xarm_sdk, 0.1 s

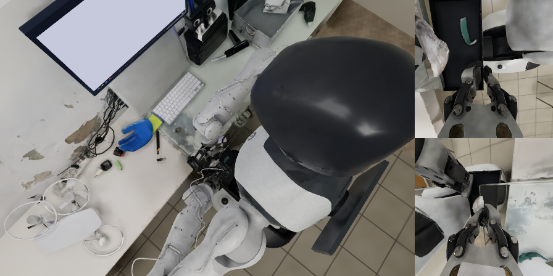R 196 96 25, -37 29 -88, 91 -7 -41, 0. L 120 136 -23, -5 -54 -84, -99 10 -1, 2. Camera 147 190 983, 14 -16 -98, -76 -65 0
right.set_servo_cartesian([195.5, 95.5, 25.3, -155.2, -13.9, 79.1])
right.set_gripper_position(0)
left.set_servo_cartesian([120.5, 136.0, -23.5, -179.6, -32.9, -96.0])
left.set_gripper_position(13)

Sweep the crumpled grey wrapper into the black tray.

right.set_servo_cartesian([181.6, 95.4, 26.9, -149.0, -12.4, 77.7])
left.set_servo_cartesian([120.6, 136.2, -23.5, -179.5, -32.9, -96.0])
left.set_gripper_position(0)
